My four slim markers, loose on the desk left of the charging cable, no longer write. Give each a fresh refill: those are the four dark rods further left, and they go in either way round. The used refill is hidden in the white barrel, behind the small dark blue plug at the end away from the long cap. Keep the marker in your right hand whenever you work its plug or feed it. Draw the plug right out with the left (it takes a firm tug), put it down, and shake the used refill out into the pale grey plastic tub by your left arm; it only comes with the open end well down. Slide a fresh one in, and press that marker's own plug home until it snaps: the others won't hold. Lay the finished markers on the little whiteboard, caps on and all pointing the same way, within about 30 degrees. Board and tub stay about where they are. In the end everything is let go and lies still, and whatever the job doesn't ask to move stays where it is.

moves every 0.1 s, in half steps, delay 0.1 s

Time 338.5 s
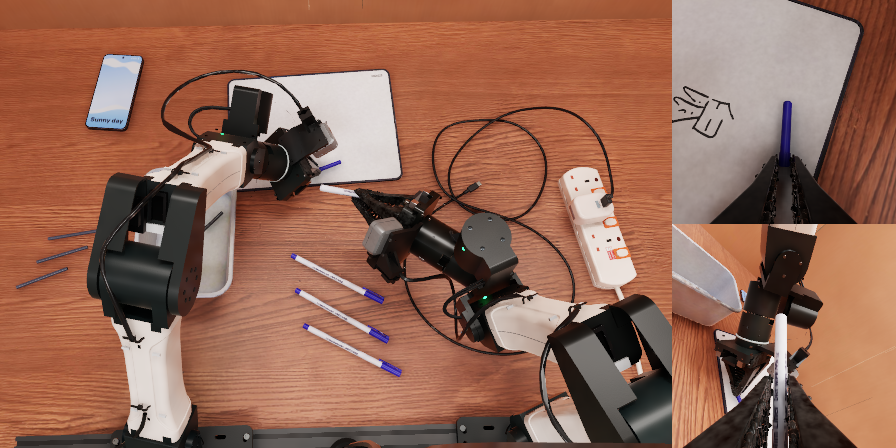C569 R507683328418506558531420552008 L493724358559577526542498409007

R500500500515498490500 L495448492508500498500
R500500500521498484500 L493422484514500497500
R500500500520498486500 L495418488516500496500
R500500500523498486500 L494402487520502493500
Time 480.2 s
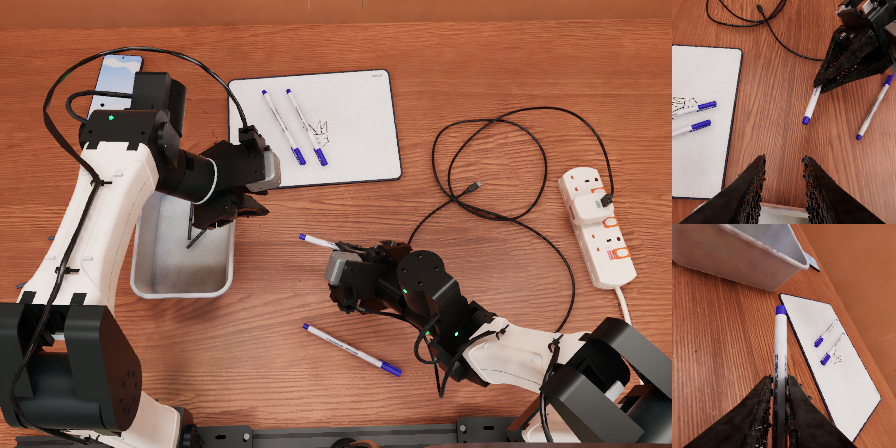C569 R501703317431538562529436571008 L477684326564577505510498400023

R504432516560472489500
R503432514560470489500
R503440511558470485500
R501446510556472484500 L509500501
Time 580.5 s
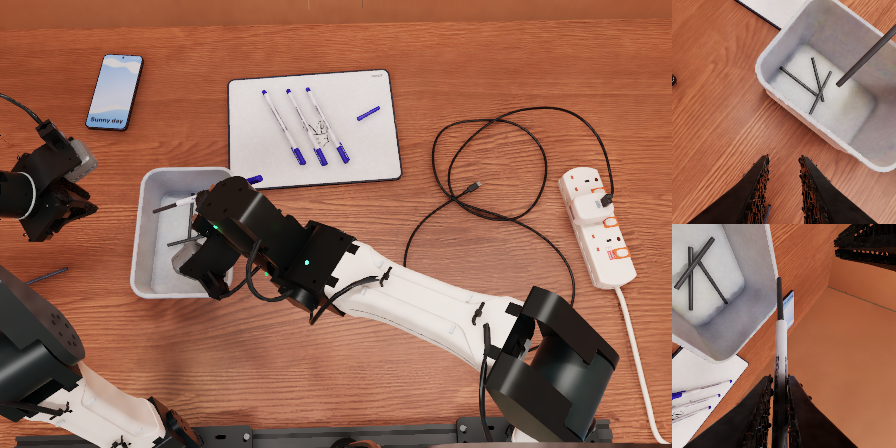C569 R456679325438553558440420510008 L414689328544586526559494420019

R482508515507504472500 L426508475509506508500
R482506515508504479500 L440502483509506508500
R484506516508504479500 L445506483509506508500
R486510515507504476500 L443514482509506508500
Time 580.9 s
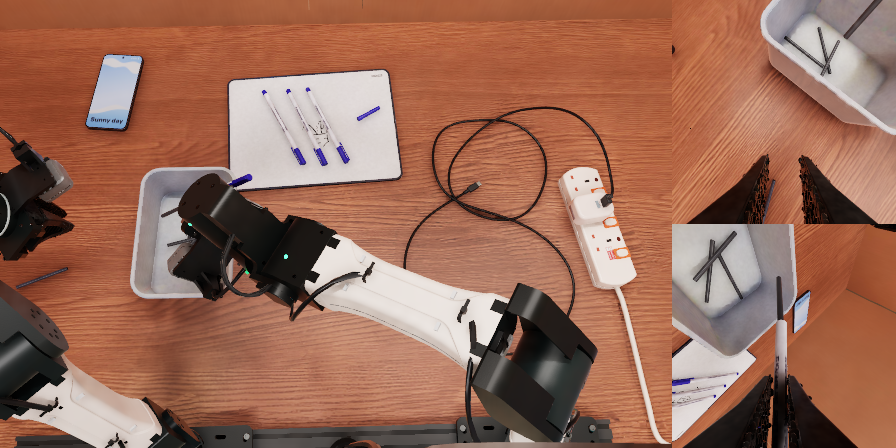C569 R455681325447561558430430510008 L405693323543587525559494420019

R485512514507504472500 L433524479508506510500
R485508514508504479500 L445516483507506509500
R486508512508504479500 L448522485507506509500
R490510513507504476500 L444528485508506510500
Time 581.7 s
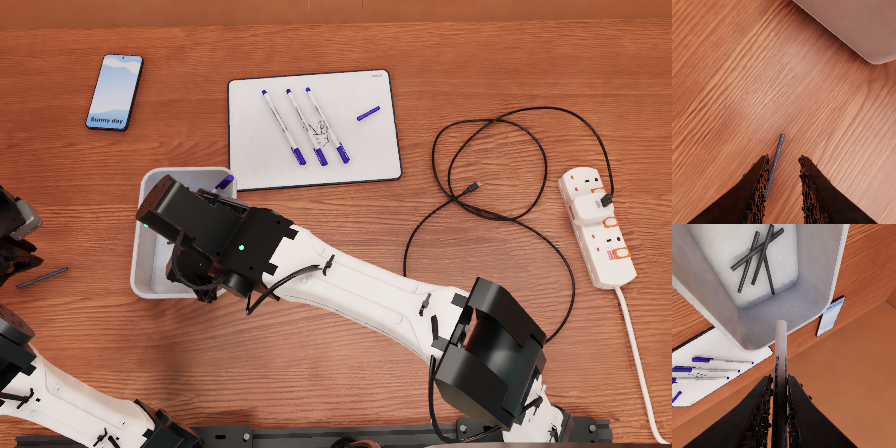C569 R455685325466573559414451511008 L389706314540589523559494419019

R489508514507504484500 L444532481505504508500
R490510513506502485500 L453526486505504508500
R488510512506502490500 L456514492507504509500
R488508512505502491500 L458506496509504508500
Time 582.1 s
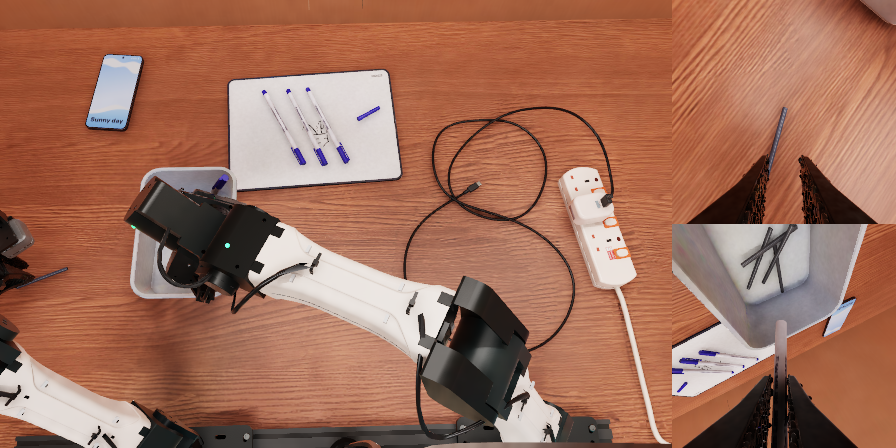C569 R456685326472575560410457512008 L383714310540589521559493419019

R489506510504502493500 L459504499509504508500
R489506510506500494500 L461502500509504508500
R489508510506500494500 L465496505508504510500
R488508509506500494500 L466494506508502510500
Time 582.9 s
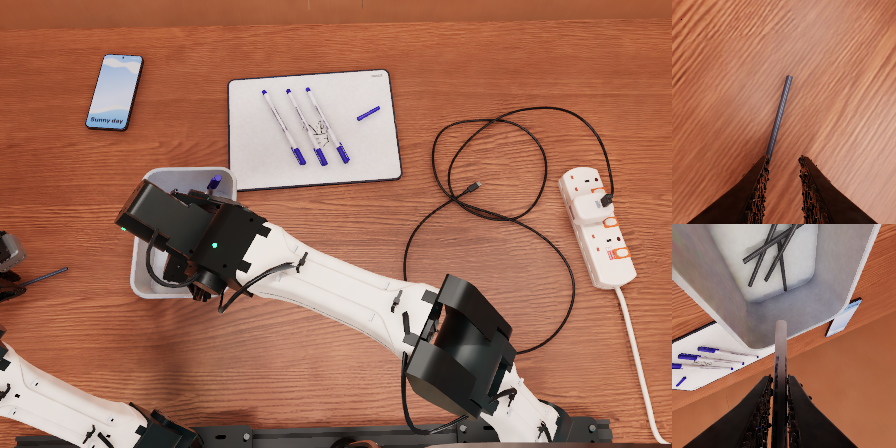C569 R454687327476575562408461511008 L378719307539590520558493419019

L473488510509502508500
L477484512509502508500
L477482512509502508500
L477482512509502508500
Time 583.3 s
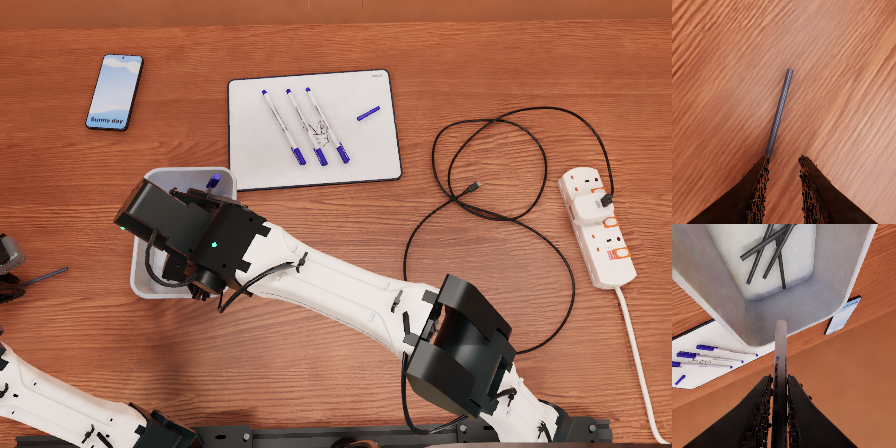C569 R454686327476574562408461511008 L377720306539590520558493419019

L477482512509502508500
L483486509509500505500
L491490507505500503500
L496492507
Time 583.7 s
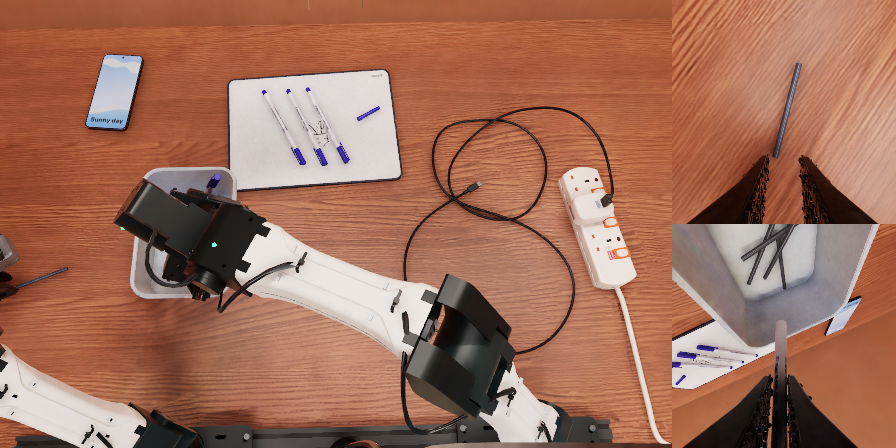C569 R454687327476574562408461511008 L375719307536591522558496418019

L499492506
L500494507
L502496504
L501496503
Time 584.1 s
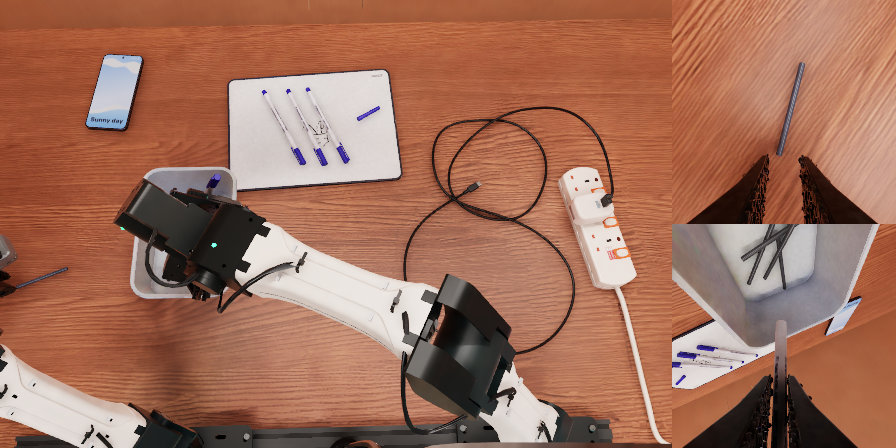C569 R454687327476574562408461511008 L374718307536591523558498418019

hold
hold
L508508507500502500500
L514516511500504500500
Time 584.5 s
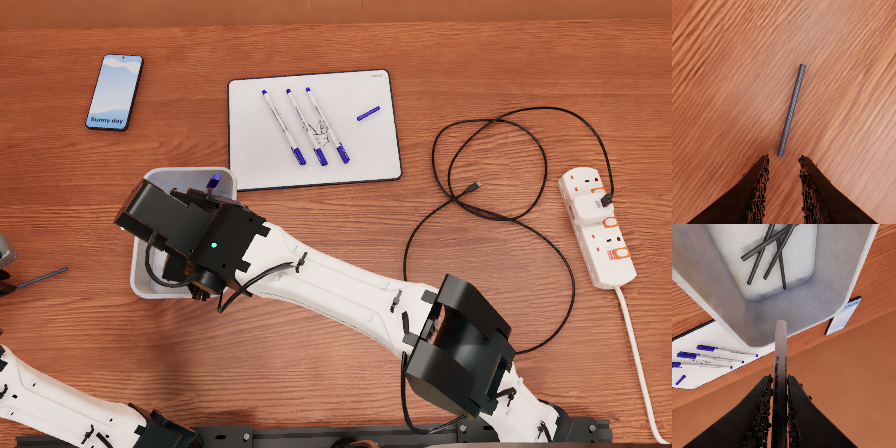C569 R454687327476574562408461511008 L374718307536590523558498418019

L516518507
L524522503498504496500
L531528500497504493500
L532530498495504492500
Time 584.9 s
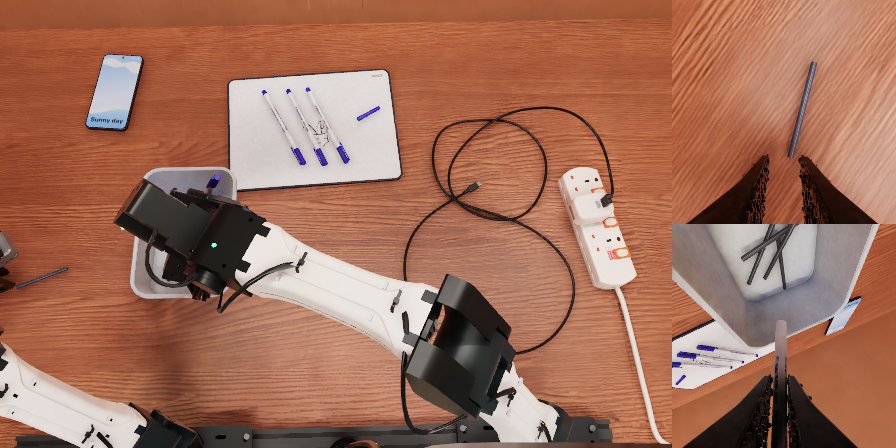C569 R454687327476574562408461511008 L373719309533591525557501418019

L530530497495504492500
L528530496495504492500
L527534493493502491500
L526534492493502491500
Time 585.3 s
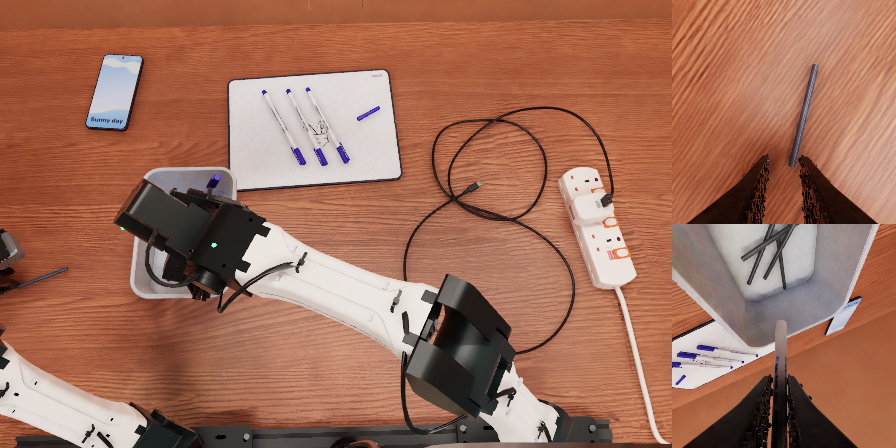C569 R454687327476574562408461511008 L374721310533591525556502417019

L526532492493502491500
L527530490494502490500
L527528490494502490500
L527528490494502490500
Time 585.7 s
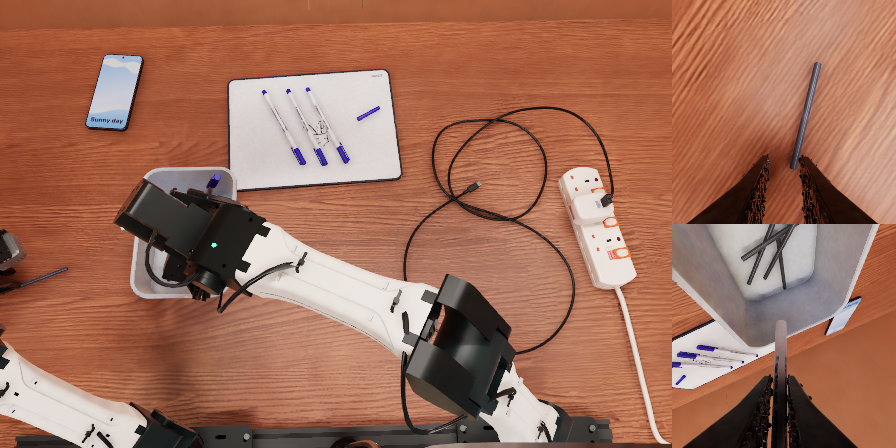C569 R454687327476574562408461511008 L374722310533591525556503417019

L527526490493502491500
L527526490492502490500
L520520493493502491500
L509512496
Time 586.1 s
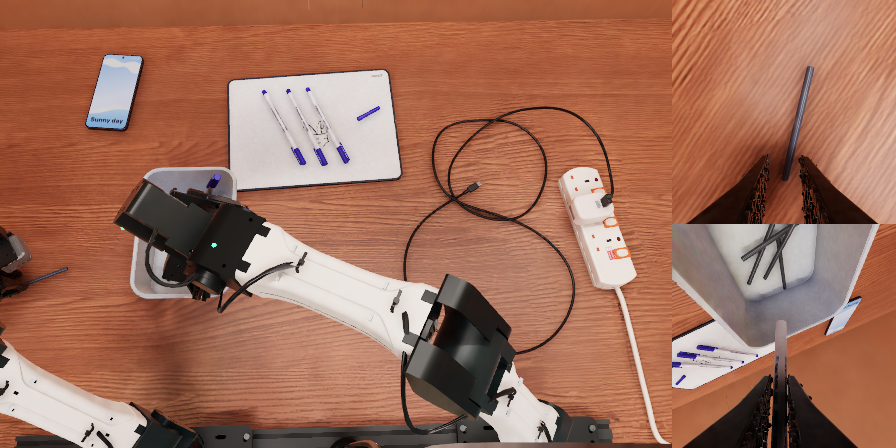C569 R454687327476574562408461511008 L376724310535591524556500417019

L505504496
L505504496
L505504496
R500500500497500501490 L505504496498500499481
L505504496498500499481
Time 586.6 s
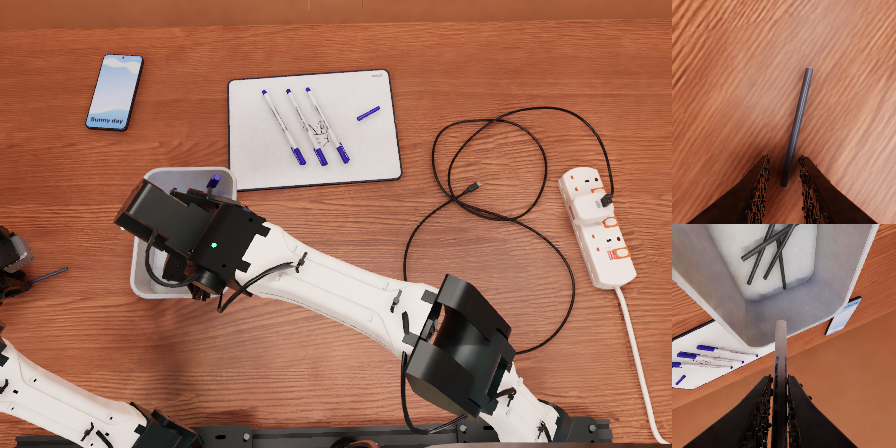C569 R454687327476575562408462511008 L377725310536590524555500417012

L503504495
R498496503 L503504495
L503504495
L503504495
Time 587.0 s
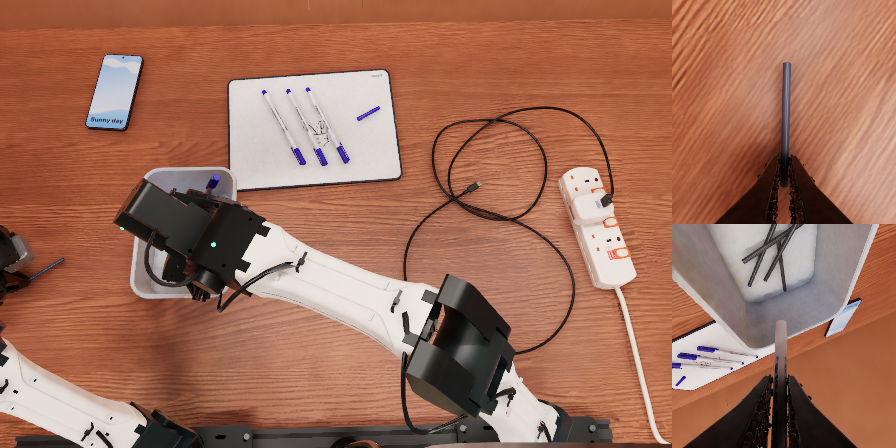C569 R454686327476575561408462511008 L377725310536590524555500417004

R502492504500502504493 L501490494498500503497
R502484504499502509493 L500478496501500505497
R505460503498500520493 L511442497505500512497
R510436503498500531493 L518406501508502518497
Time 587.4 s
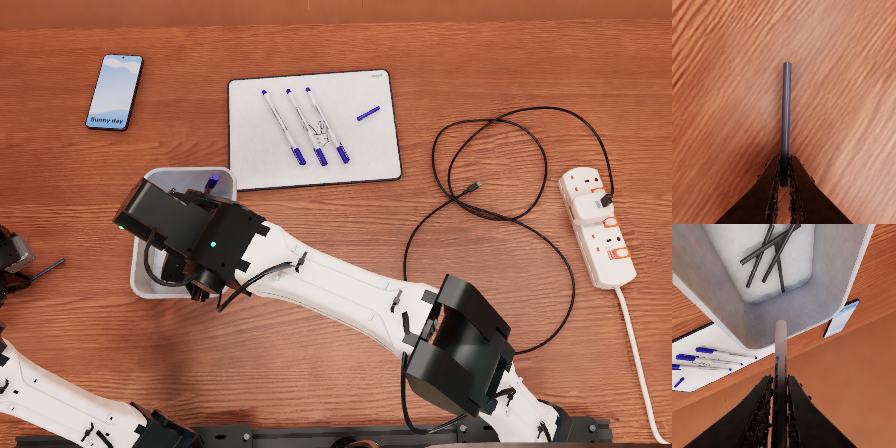C569 R453686326474575561409460510008 L378725309537590523555499417004

R528414507496500542493 L536374514509502517497
R543394509494500550493 L550356525508502514497
R550406506493500547493 L559376526506500510497
R552432498493498543493 L557400525505498508497
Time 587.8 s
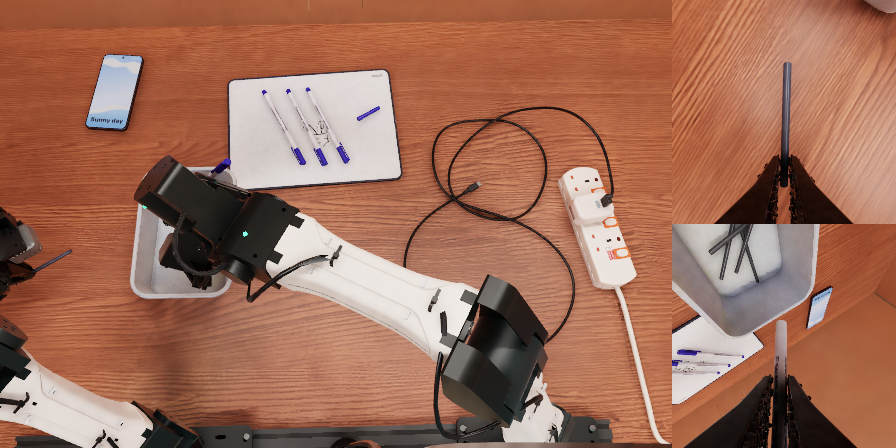C569 R455676329459569560419443510008 L387710310535591522552501414004

R549460492493496535493 L556412519502496504497
R538484487491498523493 L534432513503496502497
R542488488493498524493 L537436515507496504497
R550486490497498528493 L547434519509496505497
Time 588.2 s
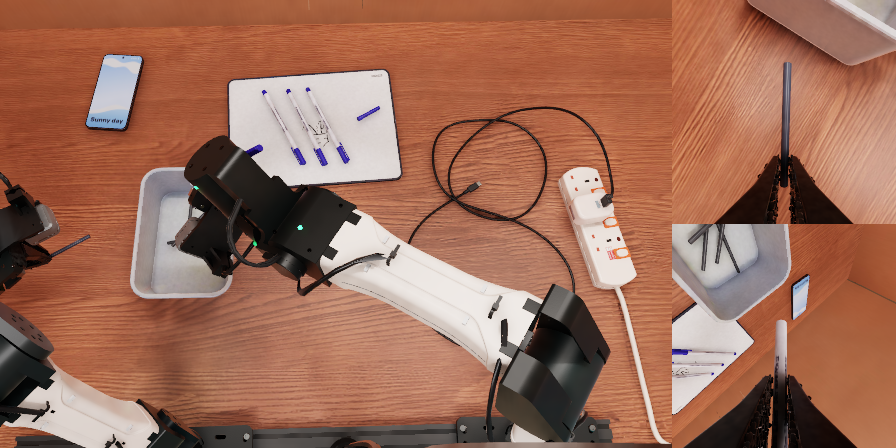C569 R460670330448562559429430510008 L396701312537591519550498413004

R565486492497498533493 L567424521507498504497
R553482492497500524493 L550434518508498502497
R554490488497498524493 L551444516508496502497
R557500487497498528493 L559448514507496500497
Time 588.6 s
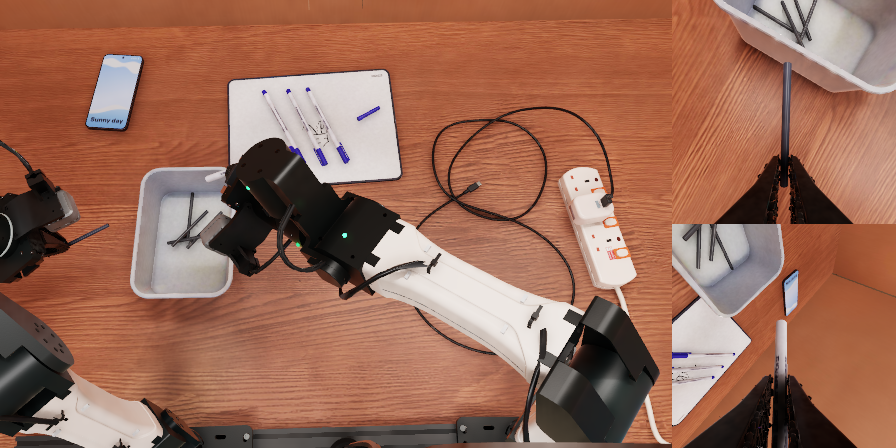C569 R467670330440554559439421510008 L405695315537591518548498412004

R573508487495498532493 L578442518507498500497
R557504487496498523493 L555446514509496501497
R554506483495496525493 L557450513509496501497
R557508483497496528493 L565456513507496500497
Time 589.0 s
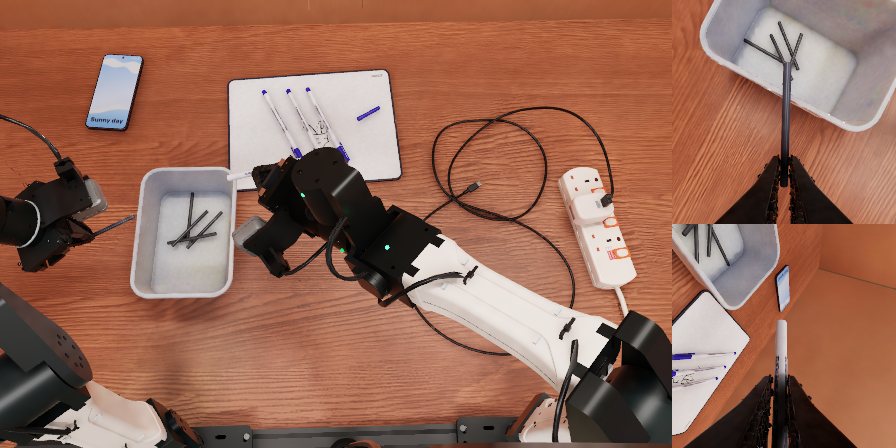C569 R475671331433545559450414509008 L416692317539591517545497411004

R573516483495498532493 L583452517507500500497
R555512482494498522493 L557456513510496499497
R552514480493496524493 L556458515508496498497
R556512480497494528493 L565460513508496498497
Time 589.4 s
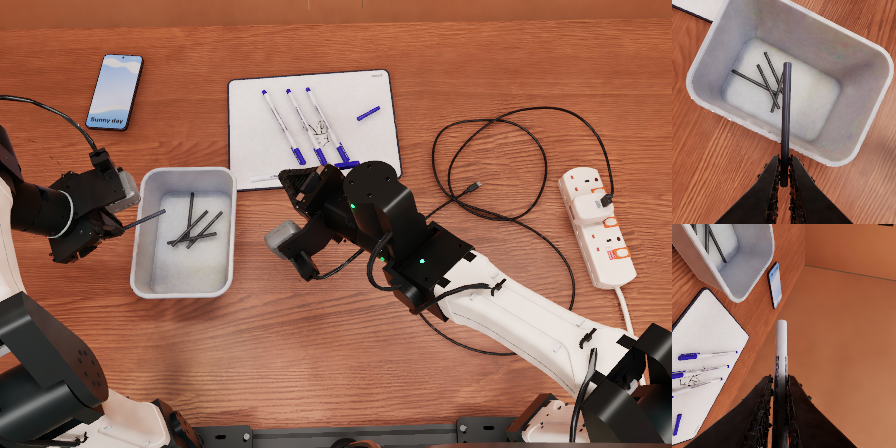C569 R483673331427535559462408509008 L427689318540590514542496409004

R572522480497496533493 L583458517508498498497
R553522478494496522493 L559458514510496499497
R548526475492494521493 L556460515510494499497
R551520477496494526493 L562464516508496498497
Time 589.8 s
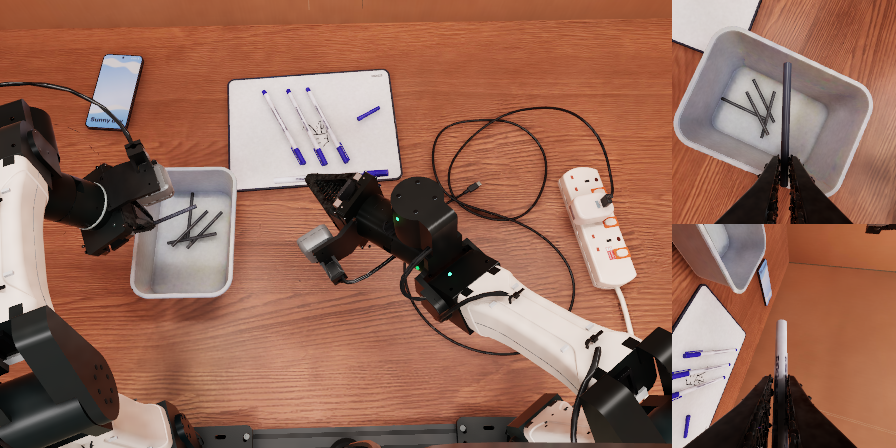C569 R492676330423524559475403507008 L438687320542590512539494408004

R566528479497496528493 L583462517508498498497
R548530478491494518493 L557462513510496499497
R537536478487494513493 L558464511510494499497
R532536477491494515493 L564468514512496500497
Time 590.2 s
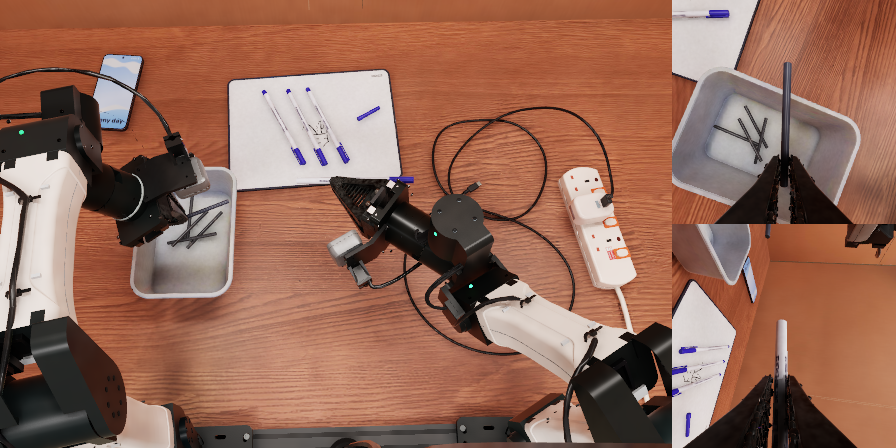C569 R500677330420512559488401504008 L449686322542590510536493407004

R540538480491496518493 L582470514510498499497
R532542482487496511493 L555470509509496501497
R525536482486496508493 L549472508509494501497
R519522483491496507493 L547472511511494502497
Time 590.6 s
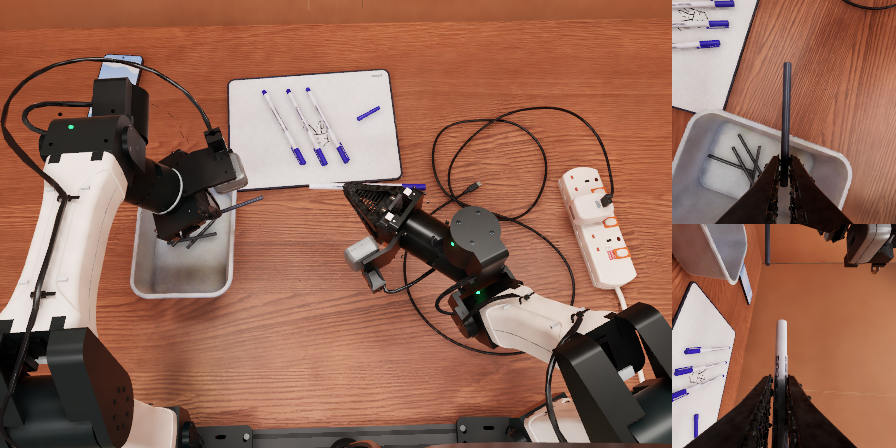C569 R504680329419506558496400503008 L461686323543590509533494406004

R519522483491498507493 L554472511510496503497
R516522484491498504493 L539472509508496502497
R514520485491500504493 L528472507509494501497
R513516487492500502493 L523472512511494502497
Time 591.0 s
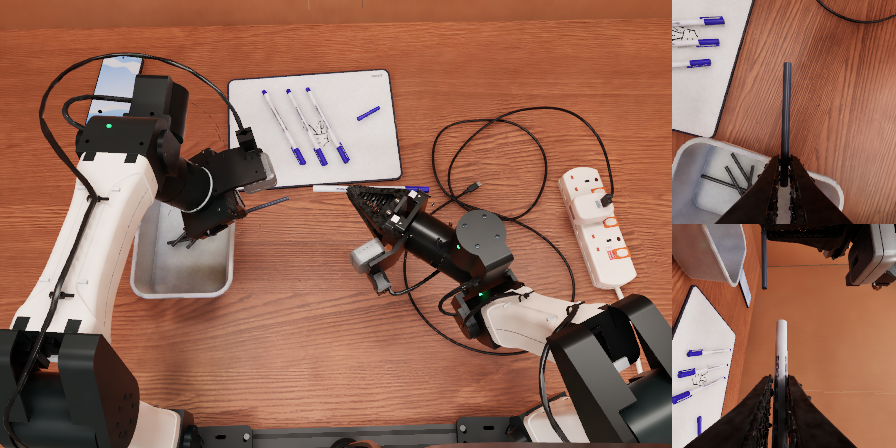C569 R505681329418504557498400504008 L470686323542590508532493405004

R512516488492500502493 L524472510511494502497
R512516488493500500493 L520472510511494502497
R512516488493502500493 L515472509512494500497
R508510491 L510472511512494500497
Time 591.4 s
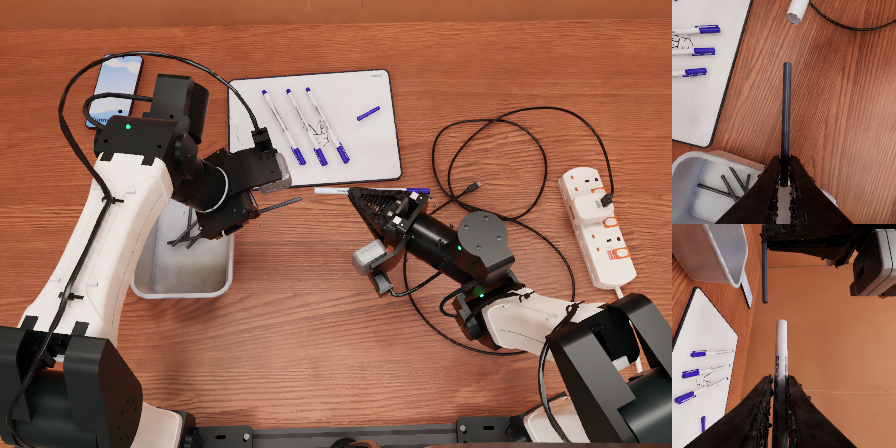C569 R506682328418505557498400506008 L474686323542590508531493405004

R506502494 L510472506512494500497
R504494498 L511472504512494500497
R503492499 L512472503512496500497
R503492499 L505470503512496500497
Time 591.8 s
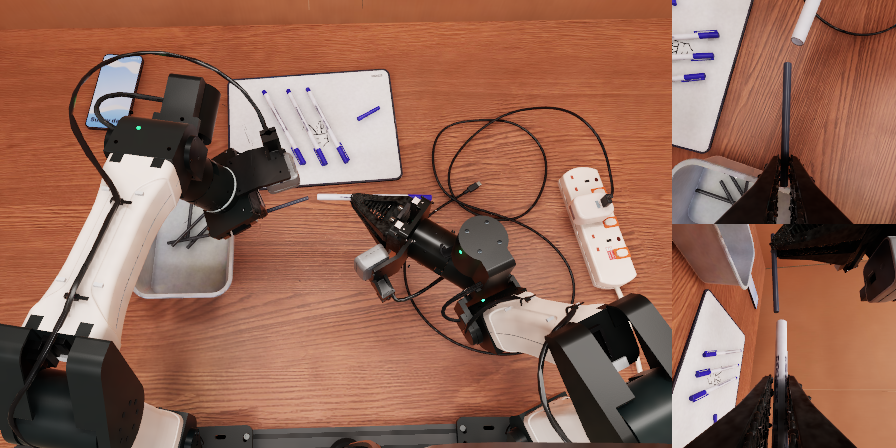C569 R506684327418506557498400509008 L476686323542591508532493405004

R502492501 L501470505512494500497
R502494501 L499470506512494500497
R502496501 L499470506512496500497
L496468507512496500497
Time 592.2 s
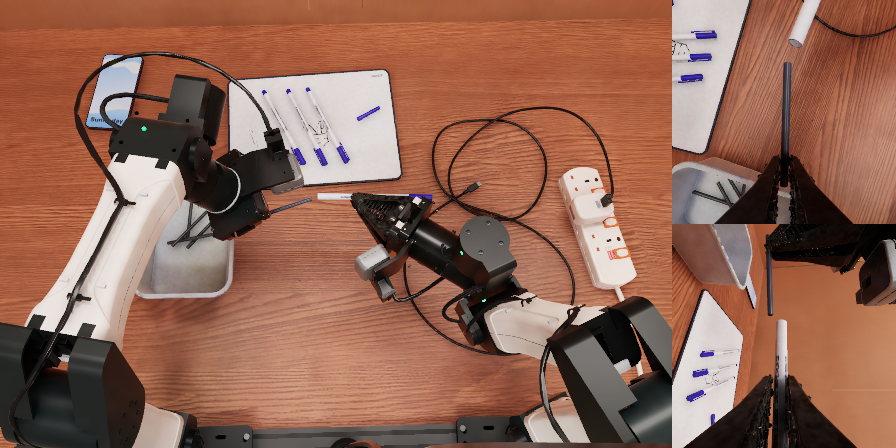C569 R507683327418505557499400508008 L477686323541591507532493406004

L496468507513496498497
L499472506512496500497
L499480506508498498497
L498492503
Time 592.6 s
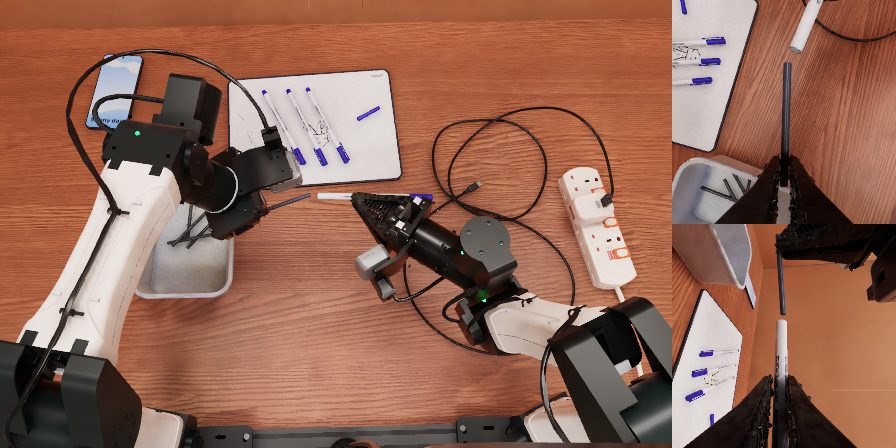C569 R507683327418505557499400508008 L477683323542590512533497406004

L500496504
L500496504
L500496504
L500496504
L500496504
L502496504
L502496504
L502498504
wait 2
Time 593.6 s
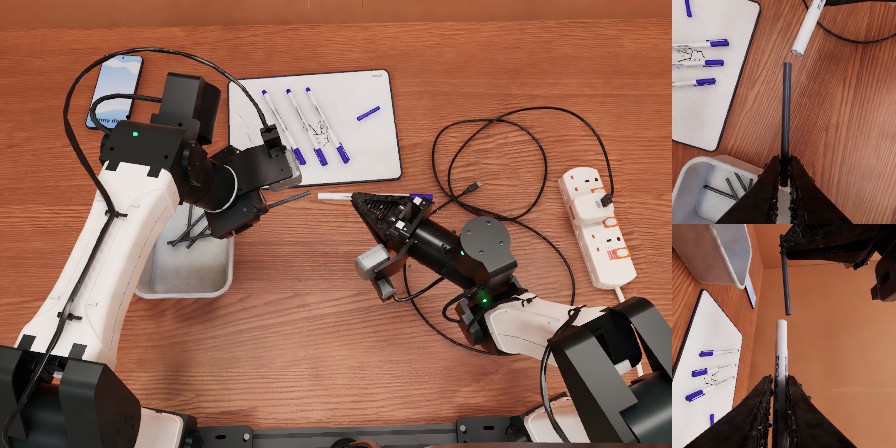C569 R507683327418505557499400508008 L477683323542590513534498406004

hold
L503500502498500503497
L503502502499500506497
L501504503498500508497
L501512498494500510497
L499514497492500509497
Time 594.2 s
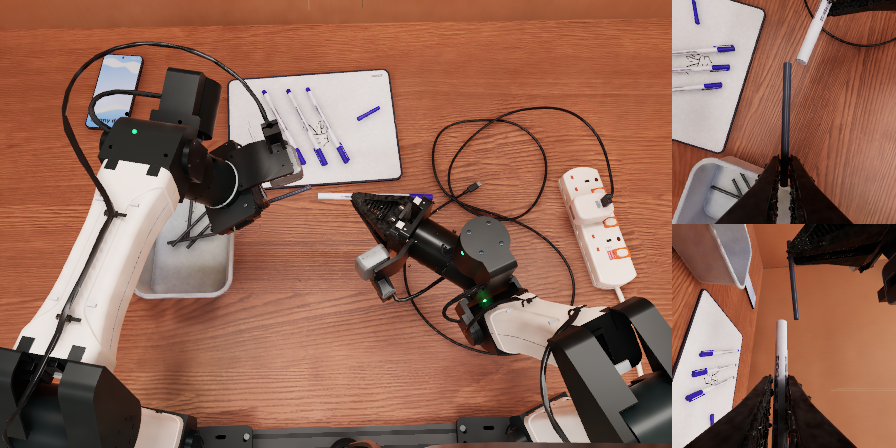C569 R507683327418505557499400508008 L477681325541590515533500406004

L498516496493498508497
L496514495493498508497
L497514493494498506497
L499514495494498506497
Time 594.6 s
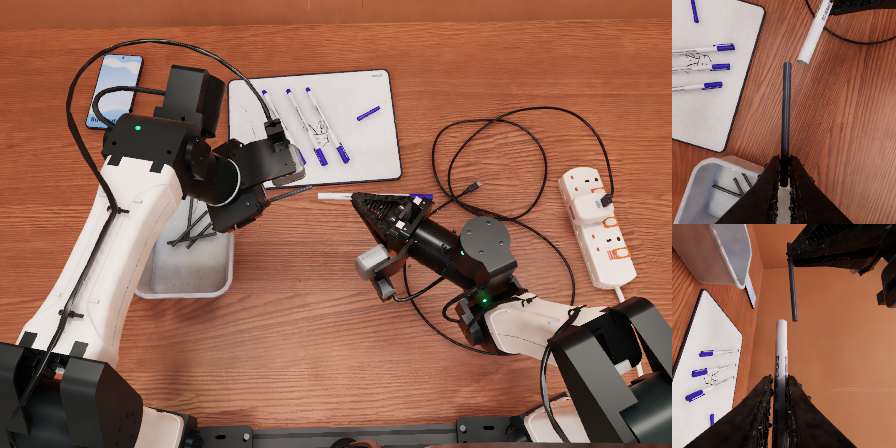C569 R507683327418505557499400508008 L478681325540591514533500406004

L499512495495498504497
L498510496495498504497
L498506496
L499504497
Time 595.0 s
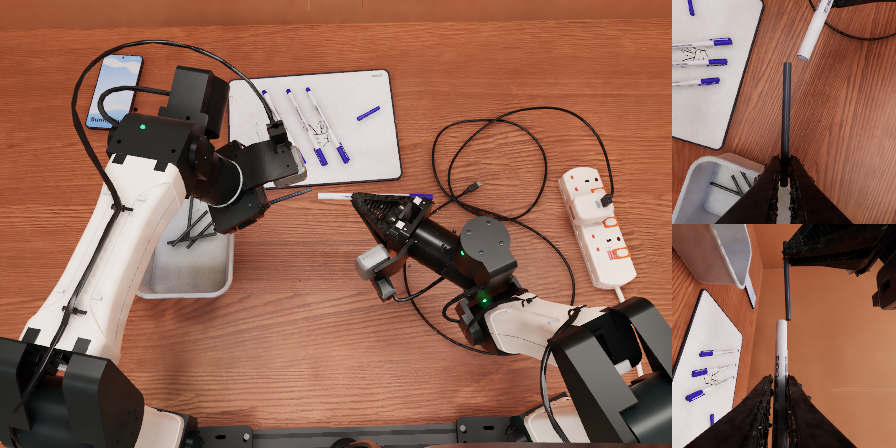C569 R507683327418505557499400508008 L477682325538592513534499406004

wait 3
L502502497
L505502496
L503502495
L502502497
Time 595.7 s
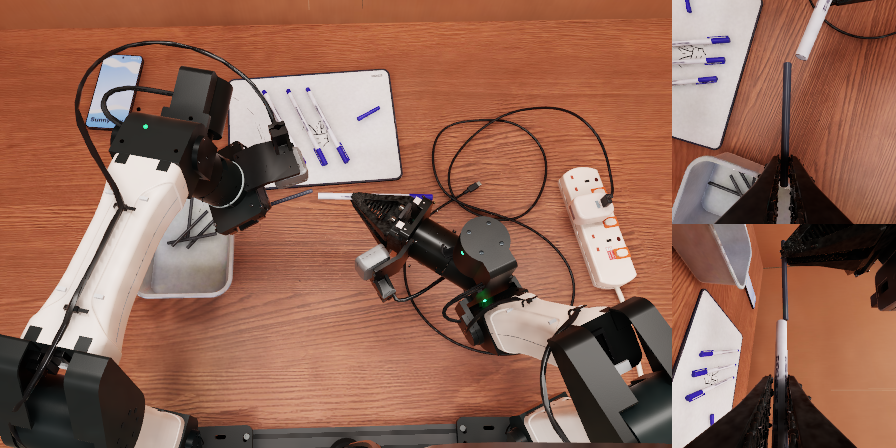C569 R507683327418505557499400508008 L478683324537592512534499406004

L499502497
L499502497
L499502497
L499502497
L499502497
L499502497
L499502497
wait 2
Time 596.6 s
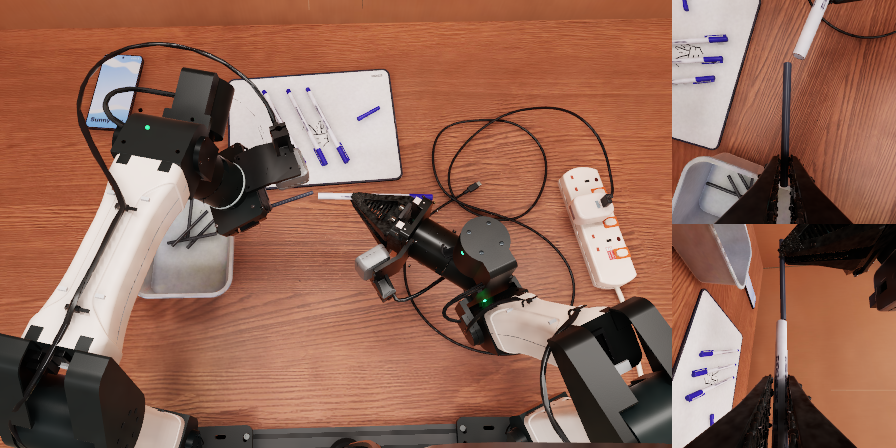C569 R507683327418505557499400508008 L478683324537592511534498406004

hold
hold
L503498499
L507498497500502500497
L508498495
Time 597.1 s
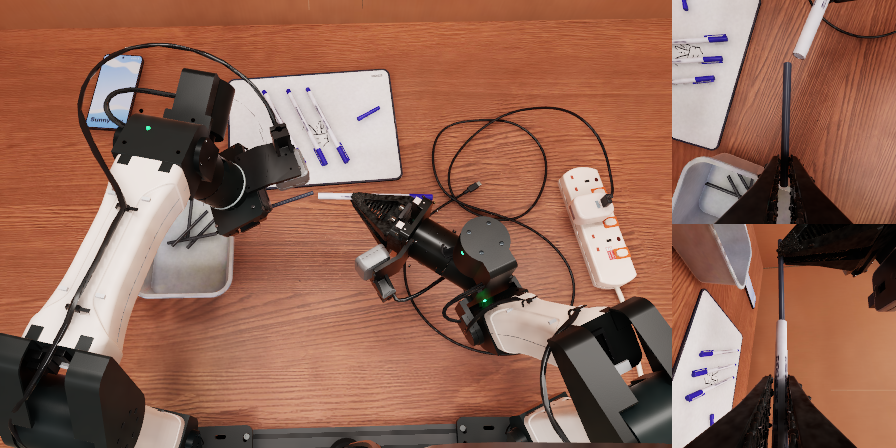C569 R507683327418505557499400508008 L478683324537592512534498406004

L509496496500504500497
L508496495
L508496495
L507496497500502500497
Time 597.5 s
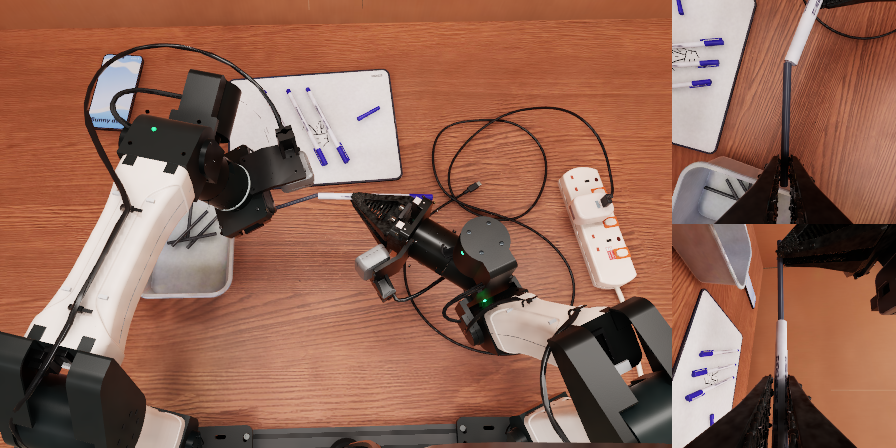C569 R507683327418505557499400508008 L480683323537592511532498405004

L507496497
L507496497501504498497
L508496495
L508496495
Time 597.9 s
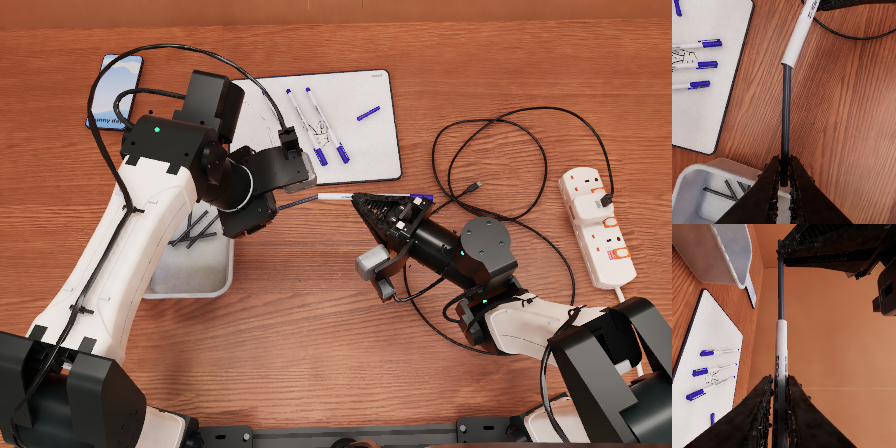C569 R507683327418505557499400508008 L480683323537592511532498405004

L508496495
L508496495
L508496495
L506496494
L506496494
L506498494
L505498496
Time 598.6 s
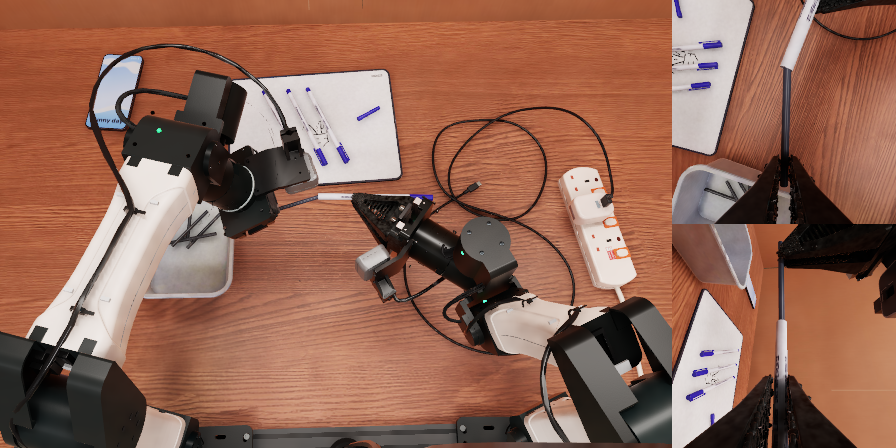C569 R507683327418505557499400508008 L481683323537592511531499405004

L505498496
L507498497
L507498497
L507498497
L505498496
L504498498
L504498498
L504498498
L504498498
L504498498
L504498498
L504498498
L504498498
L504498498
L505498499
L504498498
L504498498
L503498499
L503498499
L504498505501510498497
L502500508501516498497
L504498516501526498497
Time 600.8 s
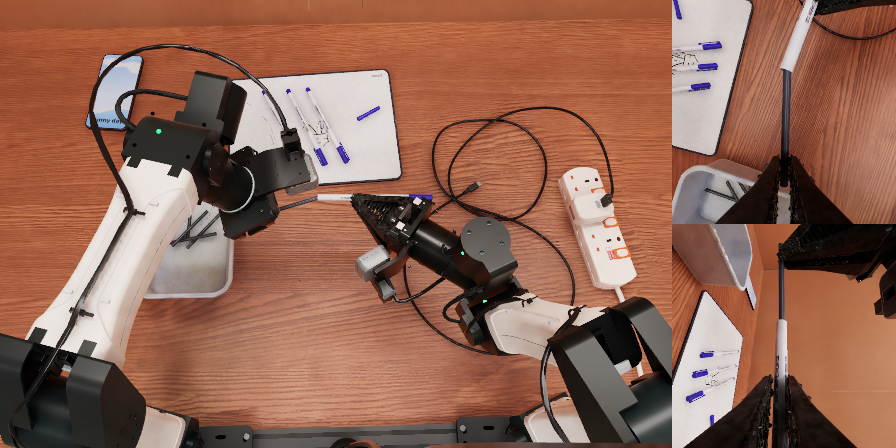C569 R507683327417505556499400508008 L481683323537592511530500405004

L506498522498532499497
R501502505 L509502528498536496497
R501502505 L512504530498538496497
R501502505 L516504528500534496497
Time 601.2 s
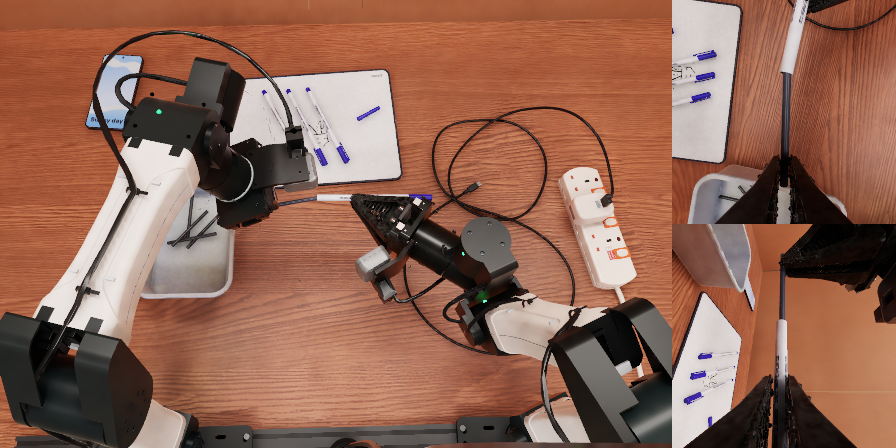C569 R506682326417505556499400507008 L480682325537593505516499401004

R501502505 L519504527500530496497
R502502504 L523504520499522497497
R502504504 L526506515498516499497
R502504504 L531506511500508500497
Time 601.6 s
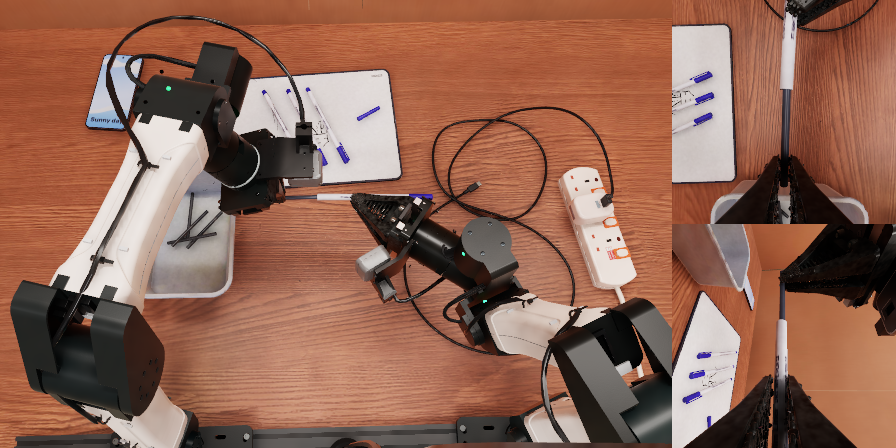C569 R506682326417504556499400507008 L483682327540592500501499400004

R501504505 L535508512
R503506507 L539508509
R503504507 L542508508
R501504505 L538508506495498501497
